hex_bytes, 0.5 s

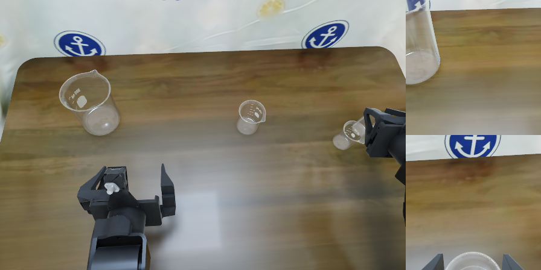R 353 462 267, 1 47 88, 100 0 -1, 37. L -103 493 155, -5 39 92, 100 0 6, 99. Camera 610, 4 91 42, 100 -4 0

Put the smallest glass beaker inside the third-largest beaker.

61A81C9397EE808802BE080080080080080080001D
